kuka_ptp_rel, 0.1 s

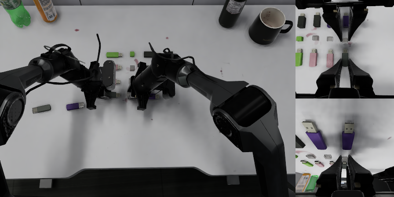R joints 37 131 -87 32 40 102, 346 30 15, 1 43 -90, -100 0 -1, 16. L joints -16 119 -68 -38 40 104, 347 109 17, 0 -43 -90, -100 1 0, 18. Camera 0 -1 852, 37 -2 -93, 0 -100 2

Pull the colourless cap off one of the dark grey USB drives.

R: GRIP(0.7)
L: PTP_REL {A1 -0.06, A2 0.45, A3 -0.76, A4 0.16, A5 0.40, A6 0.09}
L: GRIP(7.2)
